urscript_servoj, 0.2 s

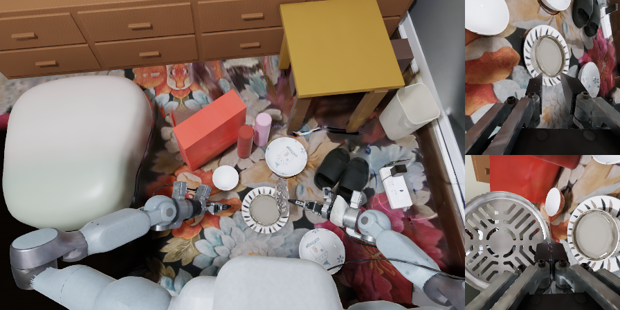R joints -47 31 -28 84 102 -28 -29, 388 -138 208, 30 85 -44, 6 -47 -88, 1. L joints 26 -27 55 -102 -102 17 0, 356 95 187, 26 -67 -70, -20 -75 64, 23. Camera 70 58 1453, 36 2 -93, 8 -100 1
servoj([-0.8244, 0.5491, -0.4920, 1.4576, 1.7864, -0.4810, -0.5145]) # right
rq_move(251) # right
servoj([0.4624, -0.4792, 0.9529, -1.7766, -1.7883, 0.2940, -0.0002]) # left
rq_move(197) # left

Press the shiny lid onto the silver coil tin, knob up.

servoj([-0.8351, 0.5986, -0.4987, 1.4107, 1.7892, -0.4738, -0.5819]) # right
rq_move(255) # right
servoj([0.4957, -0.4107, 0.9449, -1.7275, -1.8298, 0.2840, 0.2204]) # left
rq_move(193) # left
